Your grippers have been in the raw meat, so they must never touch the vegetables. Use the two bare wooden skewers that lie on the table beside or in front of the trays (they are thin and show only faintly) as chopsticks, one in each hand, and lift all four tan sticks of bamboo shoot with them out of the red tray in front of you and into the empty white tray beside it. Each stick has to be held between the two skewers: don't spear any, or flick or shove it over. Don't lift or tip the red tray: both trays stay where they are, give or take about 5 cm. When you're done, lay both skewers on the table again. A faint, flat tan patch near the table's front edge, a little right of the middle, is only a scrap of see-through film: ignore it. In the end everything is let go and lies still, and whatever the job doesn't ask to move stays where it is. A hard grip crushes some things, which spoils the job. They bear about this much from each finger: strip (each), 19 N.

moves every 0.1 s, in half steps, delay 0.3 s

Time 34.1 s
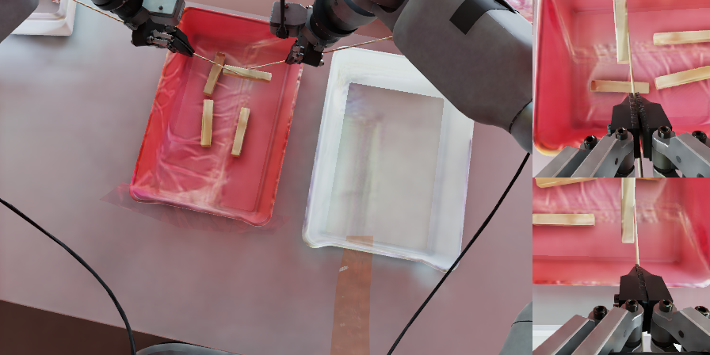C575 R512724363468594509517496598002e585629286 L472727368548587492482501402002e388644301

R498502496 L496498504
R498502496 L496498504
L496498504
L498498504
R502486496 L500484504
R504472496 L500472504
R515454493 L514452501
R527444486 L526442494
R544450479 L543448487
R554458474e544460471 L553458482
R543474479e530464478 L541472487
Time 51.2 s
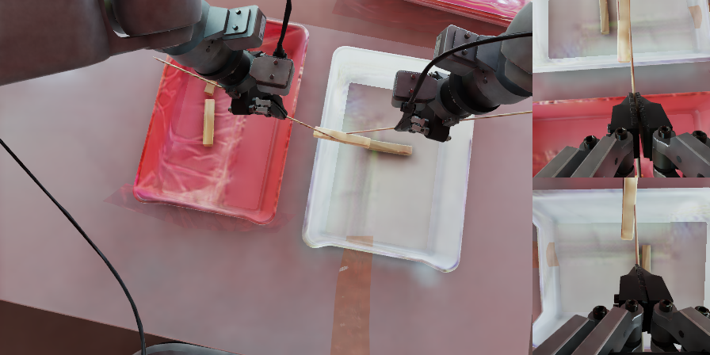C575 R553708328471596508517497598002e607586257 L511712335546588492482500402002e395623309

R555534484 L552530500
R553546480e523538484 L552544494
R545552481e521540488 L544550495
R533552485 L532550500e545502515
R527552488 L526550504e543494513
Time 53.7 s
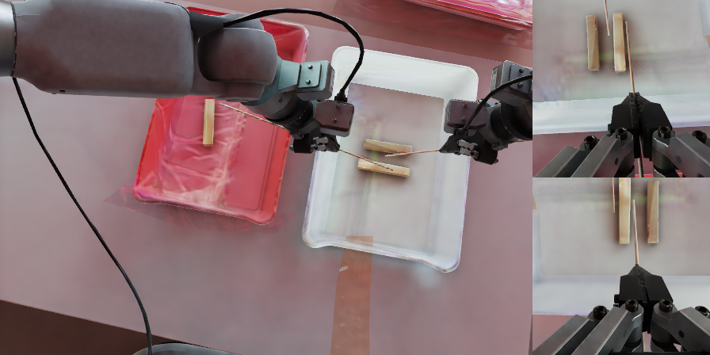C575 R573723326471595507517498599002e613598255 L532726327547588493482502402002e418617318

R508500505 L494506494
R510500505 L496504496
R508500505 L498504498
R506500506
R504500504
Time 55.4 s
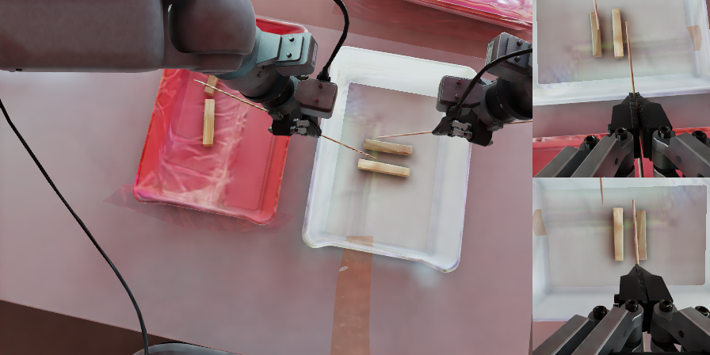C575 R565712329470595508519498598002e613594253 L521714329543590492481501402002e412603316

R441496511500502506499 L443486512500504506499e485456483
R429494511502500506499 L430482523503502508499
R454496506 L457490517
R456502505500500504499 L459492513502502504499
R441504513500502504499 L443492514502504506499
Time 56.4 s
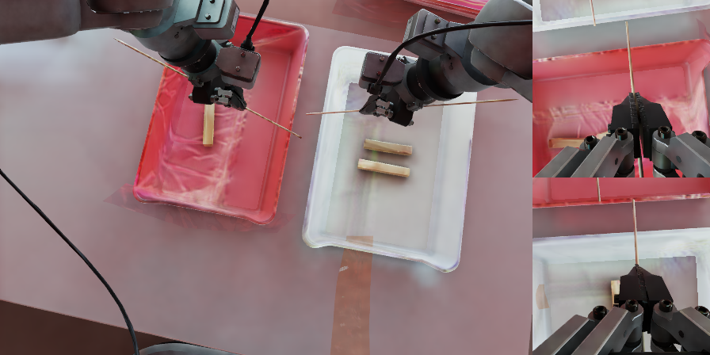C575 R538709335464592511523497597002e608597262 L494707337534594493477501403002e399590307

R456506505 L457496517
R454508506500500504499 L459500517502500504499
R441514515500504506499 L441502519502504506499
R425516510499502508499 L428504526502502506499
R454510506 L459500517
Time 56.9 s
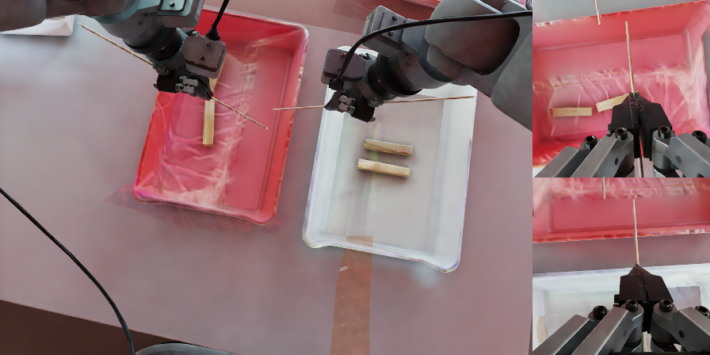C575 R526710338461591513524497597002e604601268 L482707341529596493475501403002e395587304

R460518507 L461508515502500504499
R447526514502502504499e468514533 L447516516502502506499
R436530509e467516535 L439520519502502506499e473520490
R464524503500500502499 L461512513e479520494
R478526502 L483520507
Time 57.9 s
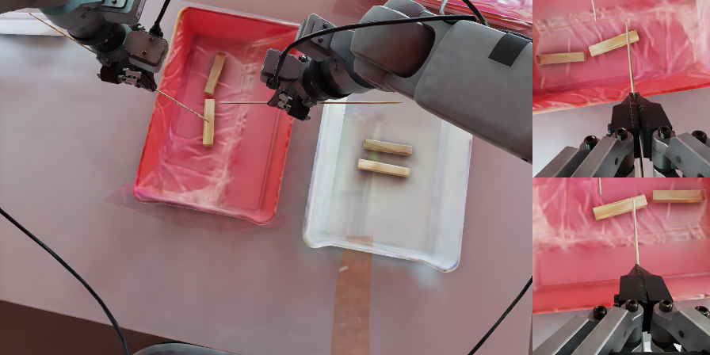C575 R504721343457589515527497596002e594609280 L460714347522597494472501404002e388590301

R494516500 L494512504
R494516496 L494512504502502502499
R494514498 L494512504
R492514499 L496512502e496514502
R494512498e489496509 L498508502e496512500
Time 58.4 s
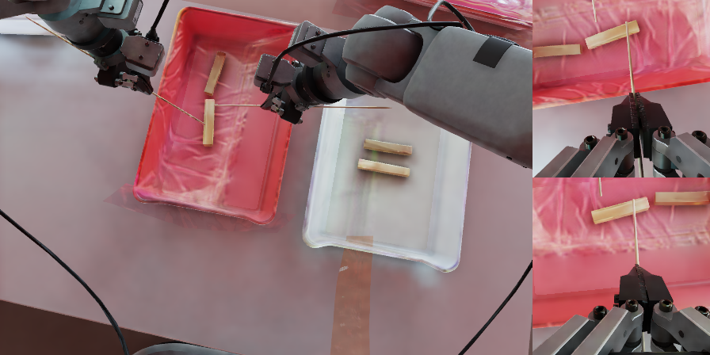C575 R502726343456588515528497596002e592611282 L457719348521598495472501404002e388592301

R496506498e490494507
hold
hold
hold
hold
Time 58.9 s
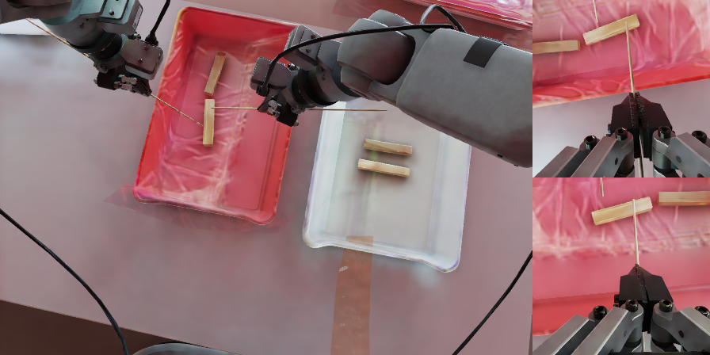C575 R500727343455588515528497596002e590611283 L457720348520598495472501404002e388594302

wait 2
R506512498 L494510504
R512524497500500502499 L491522509500500502499
R514538495 L489536509
R514546495498502502499 L492542507500502504499
R504538496 L500536502
R500530496 L508528499
R496518498 L508518499e505516508
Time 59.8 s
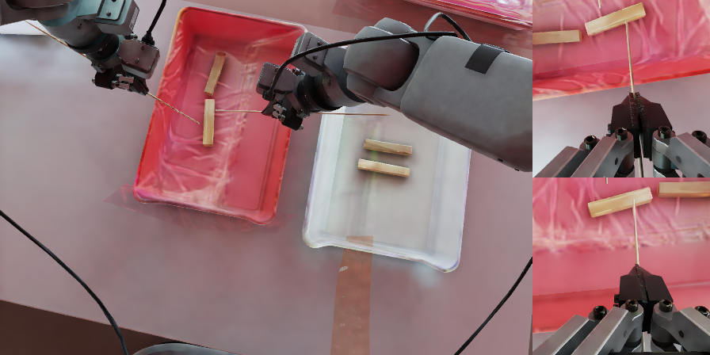C575 R502732343454588516527497596002e590614283 L454725350520598496473501404002e388596303

R498512498e502516498 L510510497e502512504
R498506502e502512498 L520504496500500496499
R494502504 L524506496498500494499
R496500506 L524506498497500492499
R498500502 L522506500498502494499
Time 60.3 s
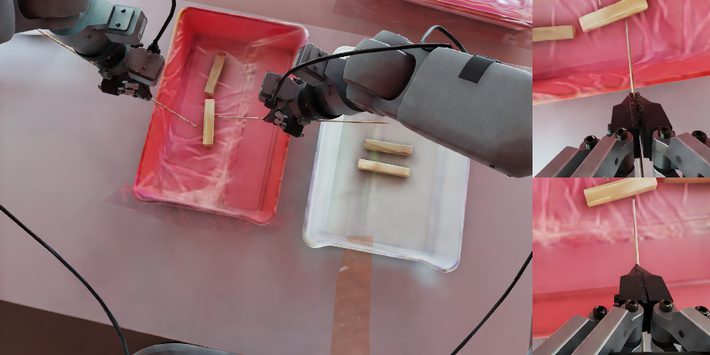C575 R503738343454588515528498596002e590618283 L456730350519598496472501404002e390600305

R498498502 L522504500498502494499
R498498504 L522506502497502492499
R496500504 L522506504499502492499
R494500502 L519506507500502494499
R490500499 L519506507497502492499
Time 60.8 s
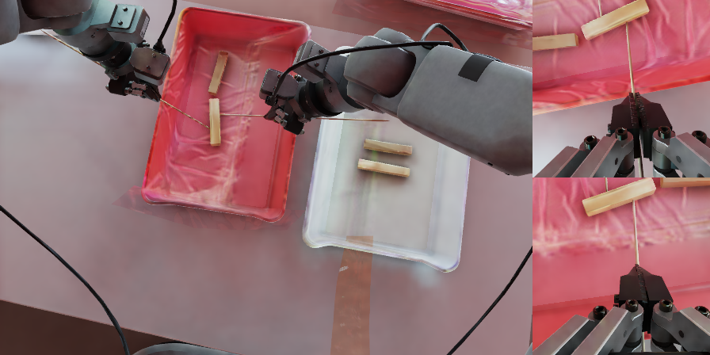C575 R503738344454588516528498596002e590619283 L459732350525597494472501404002e390603306

R488500497 L519506507497500492499
R488500495 L517506507497500492499
R485502493 L517506507499502492499
R487500487 L513504509
R489500483 L511500509
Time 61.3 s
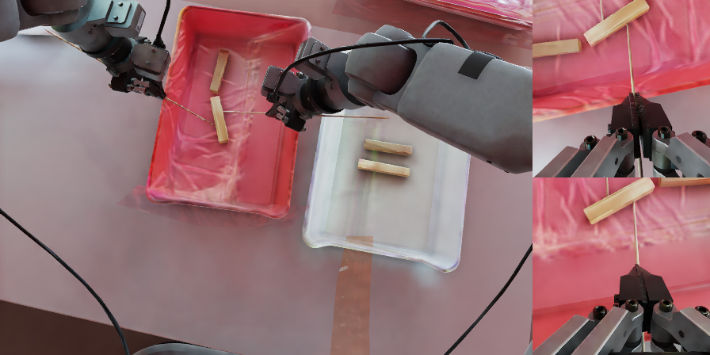C575 R504738345455588516529497596002e590619284 L460734352530595492473501404002e390605306

R487500481 L513500507
R484500479 L515498509
R485496481 L517492509
R485492483 L517488507
R485478485 L515474509
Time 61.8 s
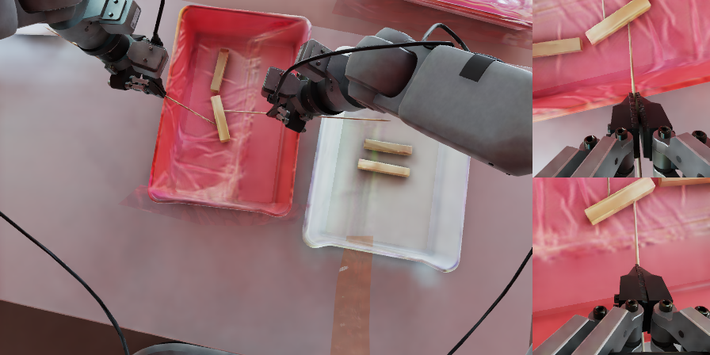C575 R504738345455588517529496596002e590618283 L460735353532594491472500404002e390607307

R491468489 L515462507
R493452490 L513446507
R493444490 L508438505e479484484
R491464493 L505458508e483496487
R493488492 L506484506
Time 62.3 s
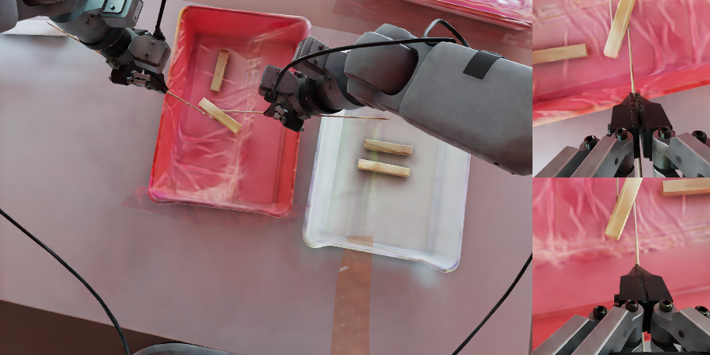C575 R503732344455588516529497596002e591616282 L462729353532594491471500404002e390605306

R493500488 L504498502
R493500490 L502496502
R493500490 L502496504
R495500490 L504496504
R495500492 L504498504
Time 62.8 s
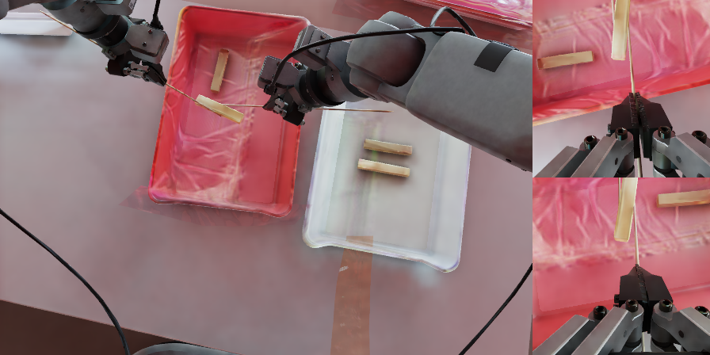C575 R503728344454587516529497596002e592612281 L462724354532594491472501404002e388603304

R495500492 L502498504
R496502494 L502498504
R496502494 L502498504
R496500496 L502498504
R498500496 L502498504
R500488496 L504484502
R502474496 L506470502
R515456491500498498499 L518454495
R527446486 L529446490
R543452479500496500499 L545450483500498500499
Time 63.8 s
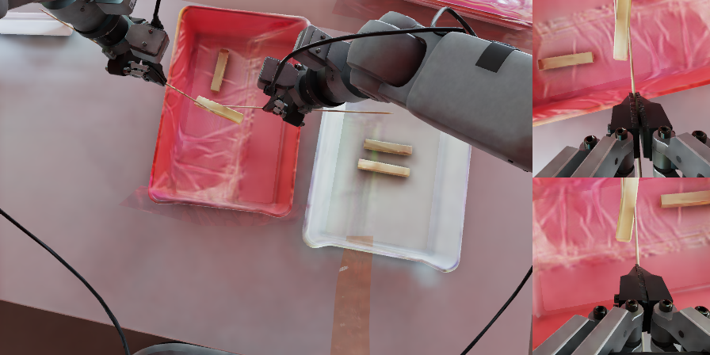C575 R503726343454587516529498596002e593611280 L463722353532594491471501404002e388602304

R552462474 L554460476
R542478477 L543476481e502502502
R546486476 L547482480502500500499e502508504
R558488470500496500499 L558486471
R546490476 L546488478500498498499
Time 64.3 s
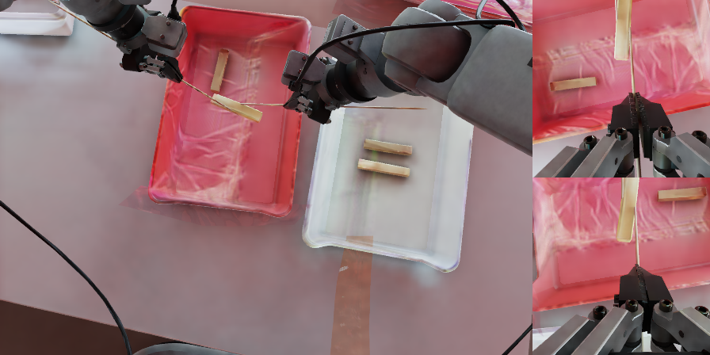C575 R513714339454588515527497596002e601604272 L473711349532594492473501404002e388597303

R548496476 L548494478
R560496469500496498499 L560494471500498500499
R552498474 L550496476
R550500474e529510460 L548498476
R562502471498498500499e534514451 L558500473500498502499
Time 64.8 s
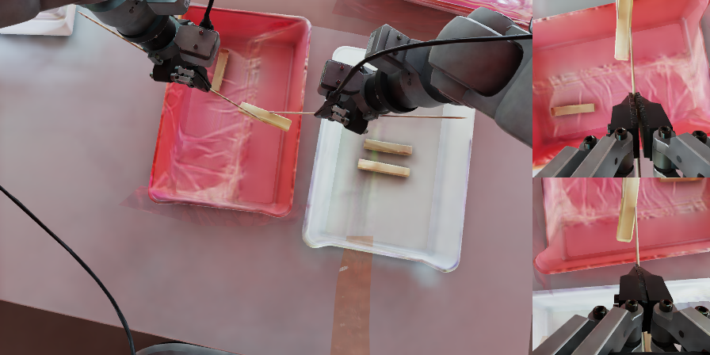C575 R526711333454587515524496597002e608601263 L485708343533594492476500403002e391598305

R550504476 L548500478
R550504476498498500499 L546504478
R562504471 L558504473502498500499e546484519
R552506476 L548504478e545476515
R548508476500498500499 L543506481
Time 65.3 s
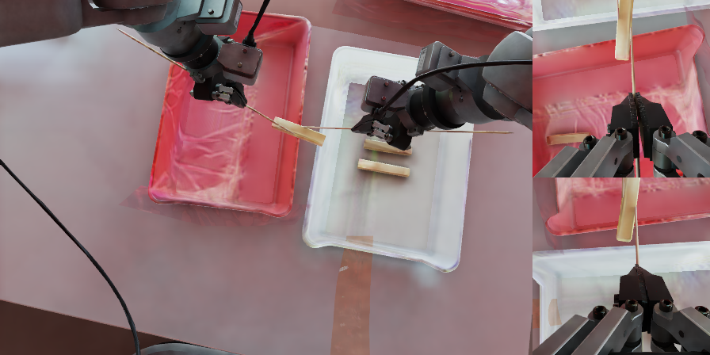C575 R537711328453587514523497597002e615602253 L496707337533594492477500403002e397598308

R562510473 L556510476500498502499
R552512476e519518462 L546510478
R552516476498498498499e517522465 L545516481e551484514
R560520473 L554522476502498500498e563482515
R551518480 L543516485
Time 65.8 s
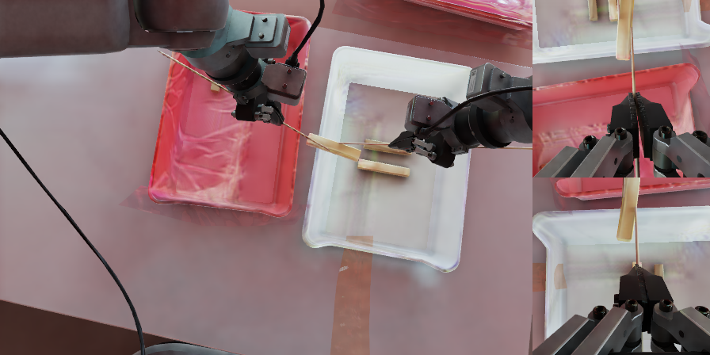C575 R551712322453587513521497598002e619603244 L510708331533594493479500402002e407596313

R546526478 L539524483
R558536473498498500499 L548534478500498502498e563502513
R543528479 L533526483e559484508
R535530485 L523530492
R539540487 L530540494
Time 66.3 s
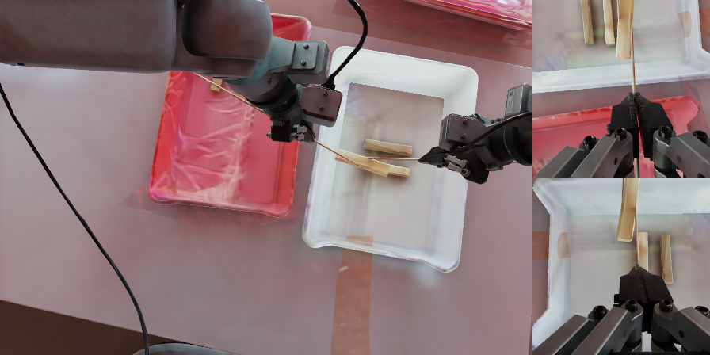C575 R563716317453588512519497598002e622606237 L522712325534594494481501402002e418596316

R541552481498500498499e506528494 L529552490
R533554485e504528498 L523554492500498500498e547518508
R525550490 L514550497e540514505
R519548492 L508546501
R516542495 L504542504
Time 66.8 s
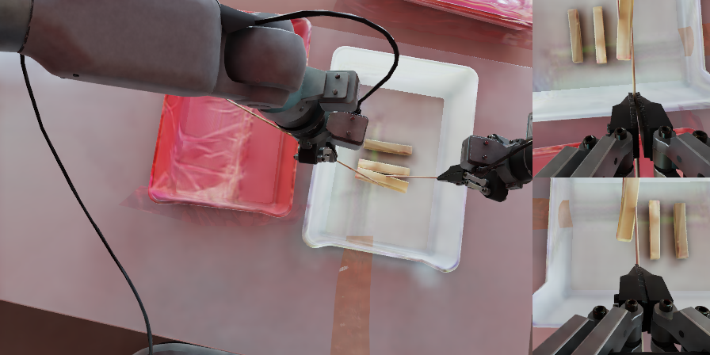C575 R571726313453588511518498598002e623611235 L530722320534594494482500402002e430599318

R514540493 L502540502
R510532495 L500530504
R510524495 L498524504
R510514503 L498514500
R511510509 L497508492
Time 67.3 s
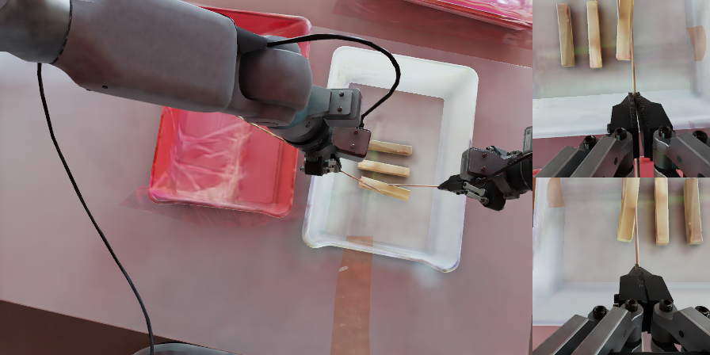C575 R573734313453587511518498598002e623614238 L532730319534594494482500402002e435603319

R511506511 L495506486
R513504513 L494504478
R513502517 L494502478
R513498519e500508500 L494500480
R513486515e503504492 L495488484
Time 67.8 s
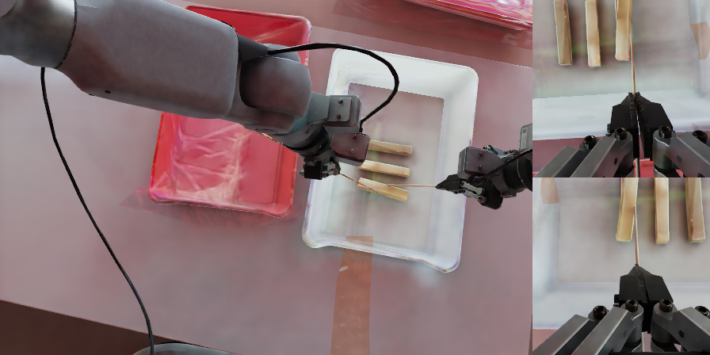C575 R573737314453588509517499598002e622615240 L532732319534594495482502402002e436603319

R511474515 L493478486e500476496
R511458513 L493464490e497464492
R511444515 L491456491
R511464515 L493474488
R511486515 L493494488
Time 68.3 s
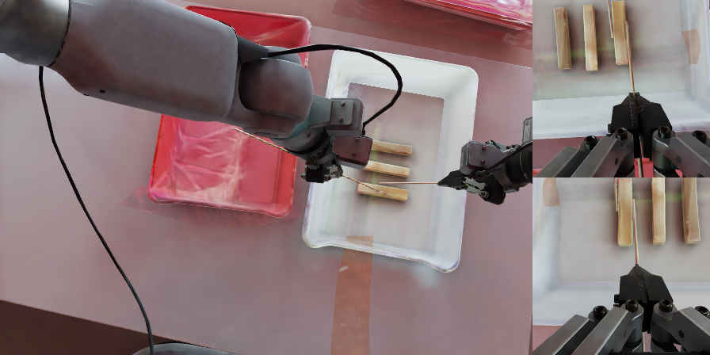C575 R573732315453588508517500599002e622615240 L532727318534594496482502402002e435600319

R511498509 L491506487
R513500509 L491506487
R513500511 L491506489
R513500511 L491506489
R511498509 L491506493
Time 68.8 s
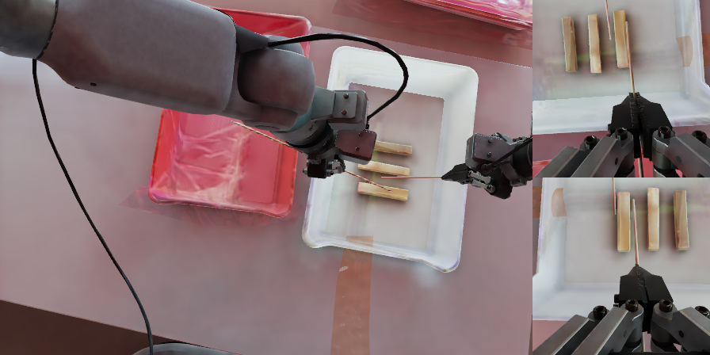C575 R573728315452587509517499599002e623613237 L533723317534594496482503402002e434596318

R506500506 L494504494
R504500504 L498504496
hold
hold
hold
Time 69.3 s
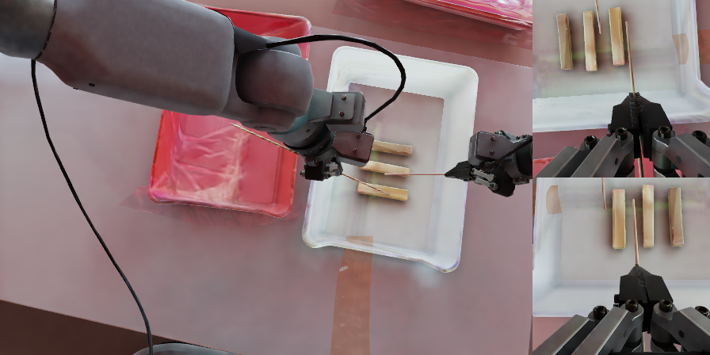C575 R574727316453588510518498598002e623613237 L532723316534594495482501402002e434596318

hold
R498484502 L496482502
R494466504 L494464504
R473448518 L480446524502500502499
R454440532 L465438535
R443450540 L453448548504500502499e470440476
R443466540e490504529 L448464548502500504499e478448478
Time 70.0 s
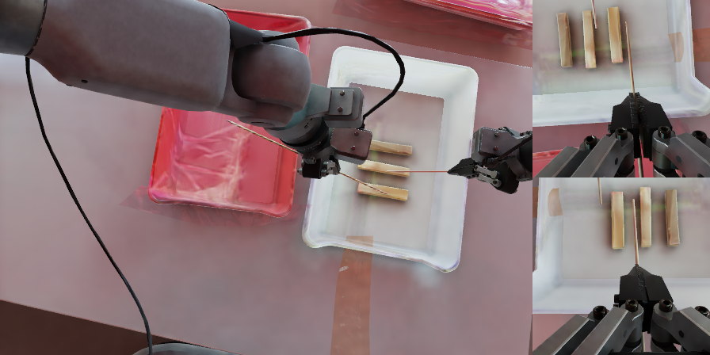C575 R574724317454588510519499598002e623612237 L530719316533594494482500402002e432593317

R443474538502500502499e490508531 L443472546
R441482539 L444478554504500504499
R441488541 L446482554
R441490543 L448482552502500504499
R466494525 L467488537e497478488
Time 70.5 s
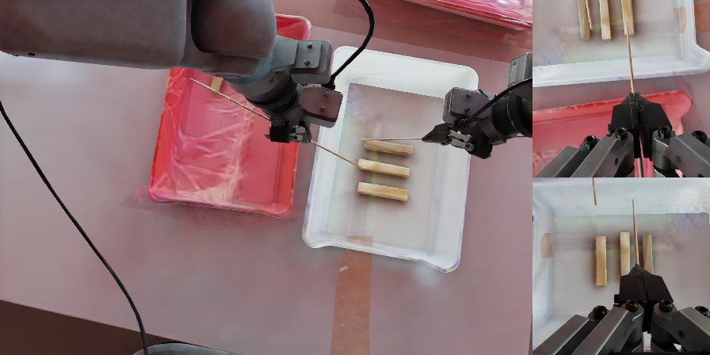C575 R560713328453588511519497598002e620610244 L516709327529595494480500402002e425582312

R466496525 L469492536e497480490
R455498536498502502499 L453494542502502504499
R437494543e475520546 L444492552502502504499
R466498527e490518521 L467492539
R464500525 L465496537502500502499
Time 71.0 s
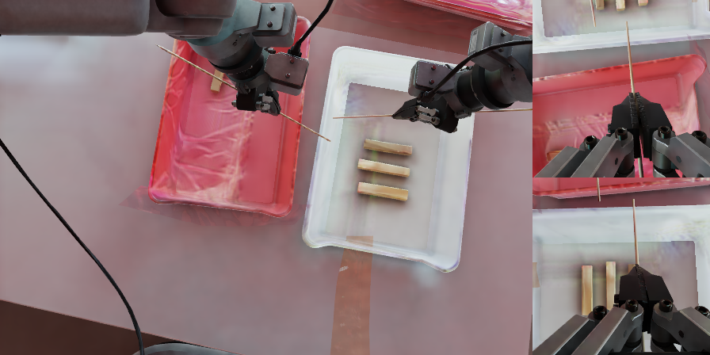C575 R550712336453588511519498598002e616610253 L506707335527596494480500402002e421578310

R454502534500502500499 L455496540502502504499
R437498543 L442494557
R464500525 L467494537
R466502527 L465498535502500502499
R455506538500504502499 L453498542502502504499
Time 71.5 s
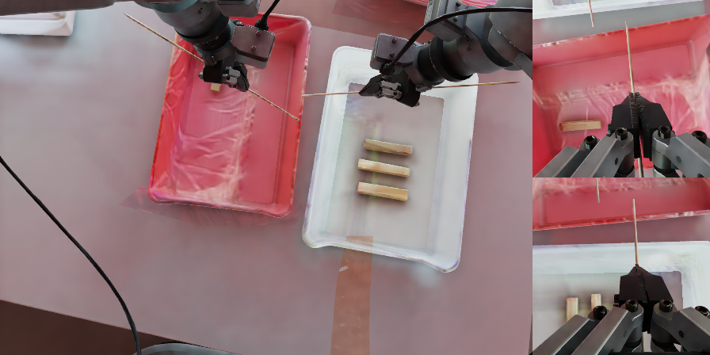C575 R536712346453587512520498598002e609613264 L493706346524597495478500402002e417577308

R437504543e463526543 L440500555
R466504525e480520524 L465498535e480514502
R466506525 L464504533502500504499e482518503
R455510536 L457506539
R437510541 L448506552502500502499
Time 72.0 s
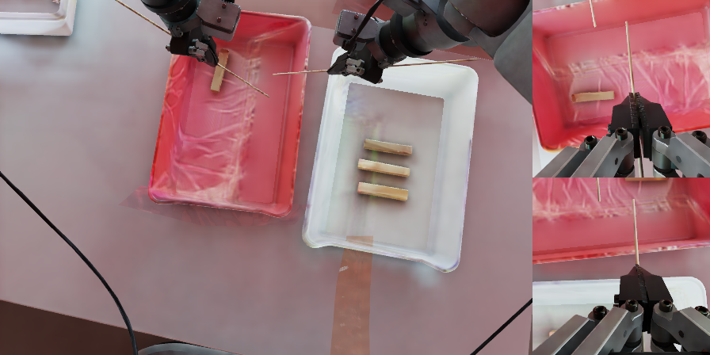C575 R526712354453587513521497598002e602616273 L482706355522597496479501402002e414578308

R464506527 L465504535
R470514526 L466512533502500502499
R461524535500504502499 L457520537500502504499
R446526534 L447524544
R468518523 L464514533e486524505
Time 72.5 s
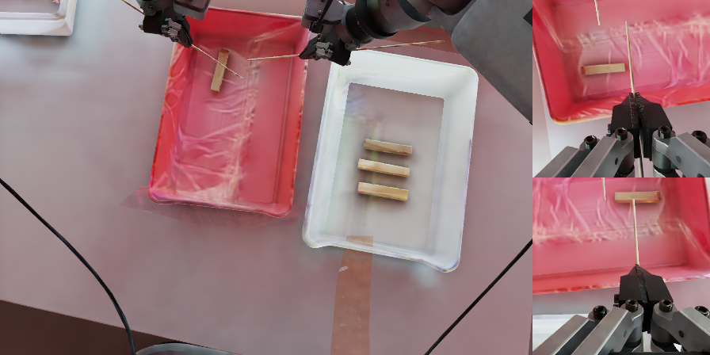C575 R517715362453587513522497598002e593620281 L473707363520598496477501403002e411582309

R481520517 L478520522e486524505
R485526513 L487526515502500500499
R485530507 L489528513
R488524507 L489522511
R490520507 L491518511
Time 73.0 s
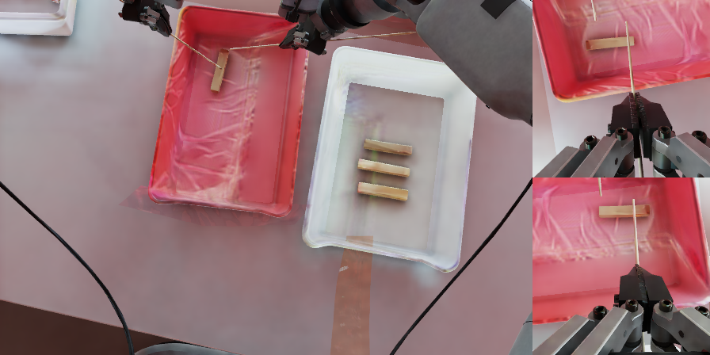C575 R509720368452587513522497597002e586624286 L465712369518598496477500403002e410587311

R492516505e490522503 L493514511
R494514502e494522500 L493510511
R490512501 L495510508
R488512501 L495510508
R490512501 L495512508
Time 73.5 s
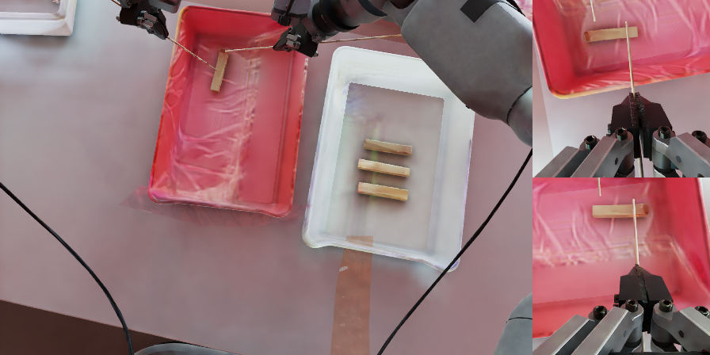C575 R507726370452587514523497597002e582628288 L462718371518598496477500403002e410590312

R494506502 L496508506502502502499
R496502500 L498504504
R496500498
R496500498 L504500502
R496500498 L504500502
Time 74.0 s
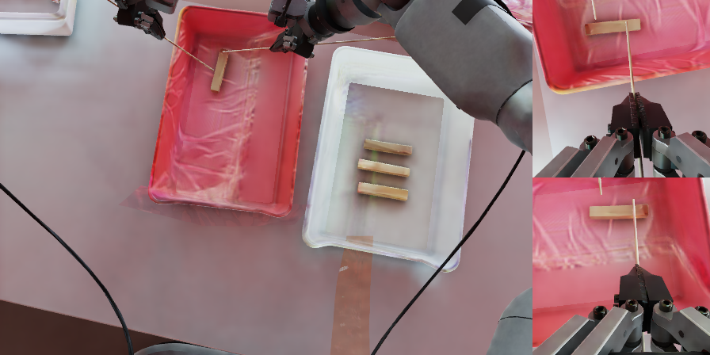C575 R505728371452587514523497597002e581630288 L461720372517598497477501403002e411592313

R496500496 L504500502
R496500496 L504498500
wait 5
R508512495 L494510506
R513522491 L489522511
R517536491 L485536511
R515542491 L487542511
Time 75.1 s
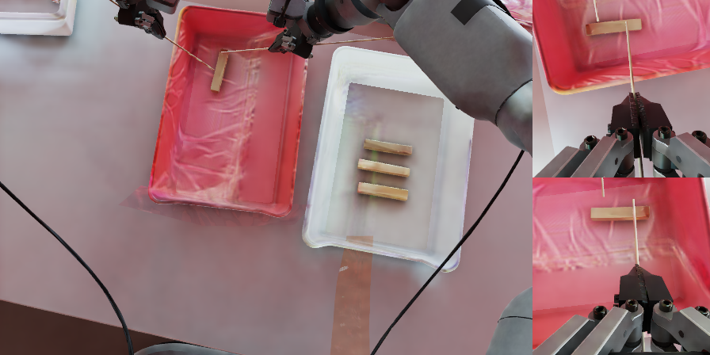C575 R505728370452587513522497597002e581631288 L461720372517598497476501403002e411592313

R510540493 L494536506
R504530500 L500528502
R500518502 L502518500
R500512502 L502512500
R498508504 L508506499
